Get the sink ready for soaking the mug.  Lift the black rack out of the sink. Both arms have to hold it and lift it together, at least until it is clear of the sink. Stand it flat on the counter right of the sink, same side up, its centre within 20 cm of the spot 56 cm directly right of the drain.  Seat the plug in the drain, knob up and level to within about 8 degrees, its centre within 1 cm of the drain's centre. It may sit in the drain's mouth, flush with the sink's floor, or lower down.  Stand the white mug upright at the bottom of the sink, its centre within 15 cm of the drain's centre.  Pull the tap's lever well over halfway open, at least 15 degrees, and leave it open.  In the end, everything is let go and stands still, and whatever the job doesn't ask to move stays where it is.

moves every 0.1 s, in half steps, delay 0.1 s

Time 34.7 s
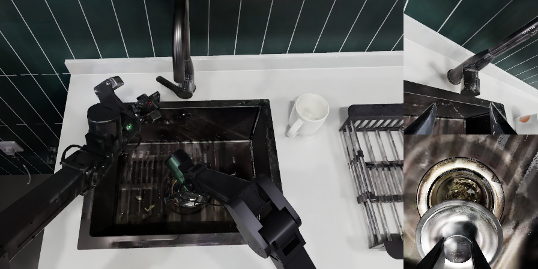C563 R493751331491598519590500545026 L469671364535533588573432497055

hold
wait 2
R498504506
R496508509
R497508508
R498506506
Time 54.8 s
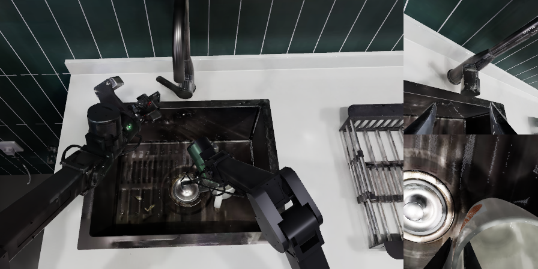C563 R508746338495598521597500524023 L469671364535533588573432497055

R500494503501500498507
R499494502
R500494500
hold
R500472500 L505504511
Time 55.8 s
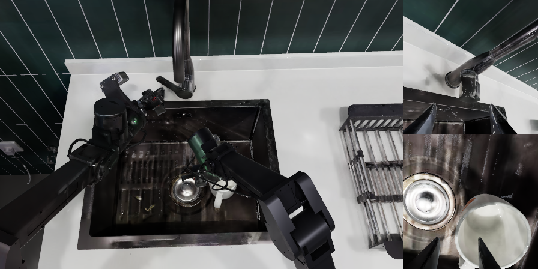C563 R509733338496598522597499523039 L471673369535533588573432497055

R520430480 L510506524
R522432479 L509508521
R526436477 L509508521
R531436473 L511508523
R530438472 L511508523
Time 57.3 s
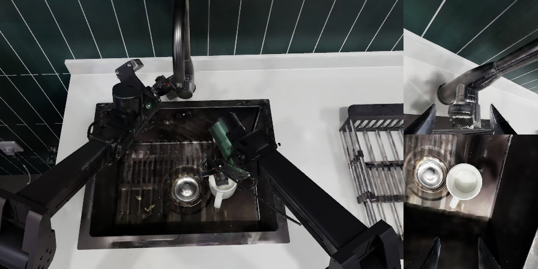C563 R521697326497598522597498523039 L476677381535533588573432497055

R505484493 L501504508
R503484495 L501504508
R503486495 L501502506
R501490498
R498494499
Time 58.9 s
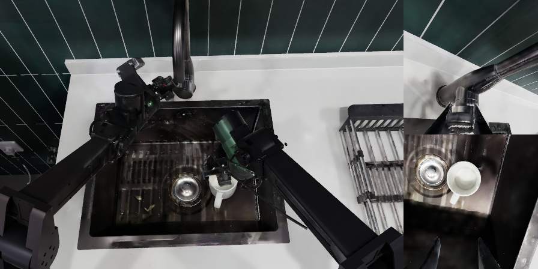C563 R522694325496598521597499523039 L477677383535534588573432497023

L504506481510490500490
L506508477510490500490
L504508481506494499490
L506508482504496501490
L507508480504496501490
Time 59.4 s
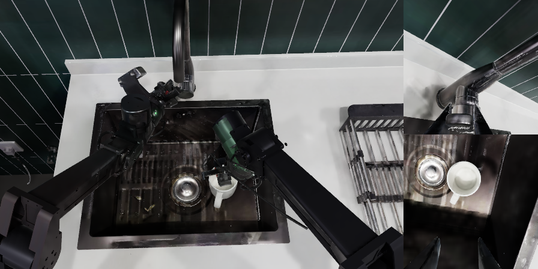C563 R522694325496598521597499523039 L477678380527525593573432497023

L508510479504494501490
L506508482
L504508483502498501490
L506508482503496502490
L503506485
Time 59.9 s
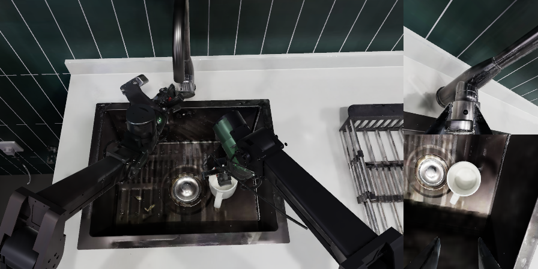C563 R522694325496598521597499523039 L478679378524521595573432497023

L501502491
L499500494
L499498494
L499500494
L499500494
L499498494
L499500494
L499498494499500502526
L499498494499500502526
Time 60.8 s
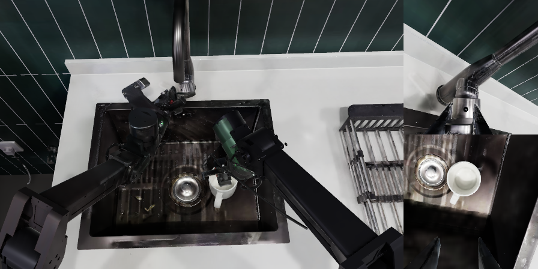C563 R522694325496598521597499523039 L479680377523520595573432497023

L499498494500500500518
L498494499
L498494499
L500494500
L500496500
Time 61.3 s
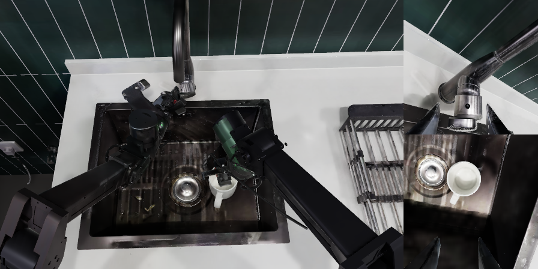C563 R522694325496598521597499523039 L479681376522521595573432498047

L495492479
L490488459
L484478450
L483474448
L488484469
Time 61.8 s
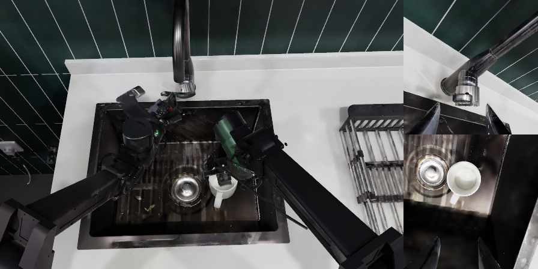C563 R522694325496598521597499523039 L477678368523520595573432497047

L488482472
L482482463
L477472454
L477470454
L485490472
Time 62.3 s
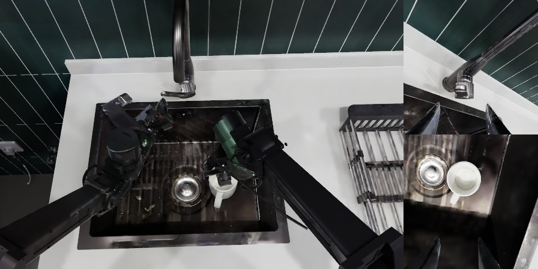C563 R522694325496598521597499523039 L473671360522519596573432496047

L495504489
L501516498
L500514500
L500510500
L500512500
L500510500
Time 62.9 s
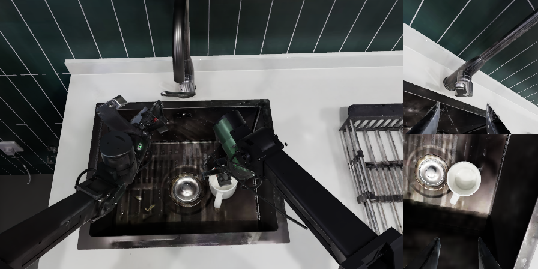C563 R522694325496598521597499523039 L471668357522519596573432496047

L502508501
L502506501
hold
hold
hold
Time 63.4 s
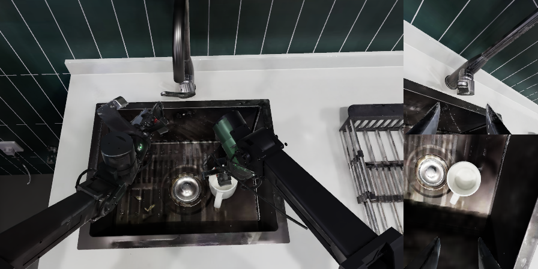C563 R522694325496598521597499523039 L471669357522520595573432497047

hold
hold
hold
hold
hold
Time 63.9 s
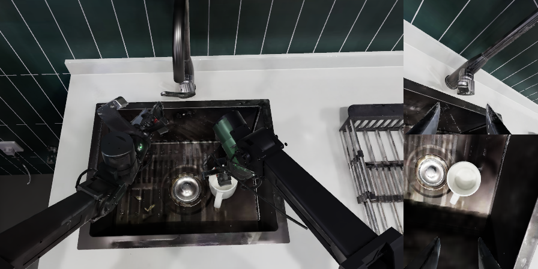C563 R522694325496598521597499523039 L471670357522520595573432497047

hold
hold
hold
hold
hold
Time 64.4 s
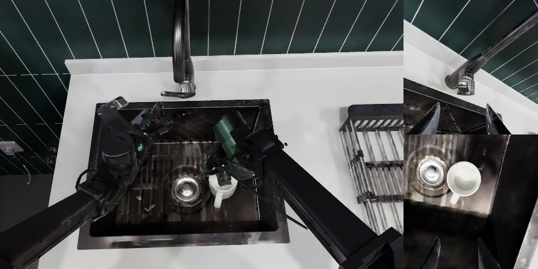C563 R522694325496598521597499523039 L471670357522520595573432497047

done
